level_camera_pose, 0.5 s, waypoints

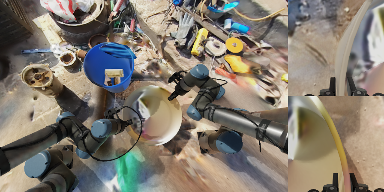R 228 907 249, -26 95 -16, 71 31 64, 19. L -56 905 78, 28 95 16, 89 -32 32, 20. Camera 995, 6 96 28, 100 -6 0
R557727312474595484571531564019 L486726269528595516589468532020

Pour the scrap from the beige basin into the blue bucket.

R560715314474595484571530564070 L482714267527595516590469532070
